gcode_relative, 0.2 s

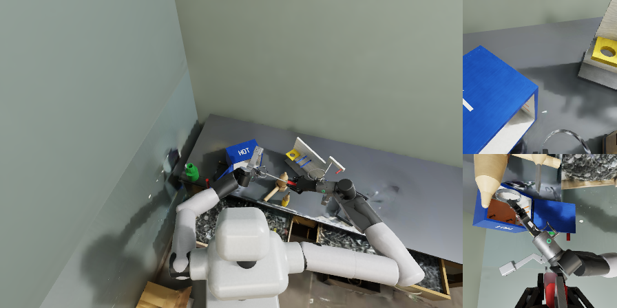R 355 -249 291, 44 75 -50, -87 50 -2, 18. L 557 -127 93, 56 -36 -75, -53 -85 1, 6. Camera -161 42 1340, 56 -2 -83, -6 -100 -2

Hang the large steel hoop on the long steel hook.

T1 G91 G1 X0.0 Y0.0 Z0.0 A0.0 B0.0 C0.0 S0.0
T2 G91 G1 X0.4 Y0.1 Z0.6 A0.1 B-0.1 C0.0 S0.0
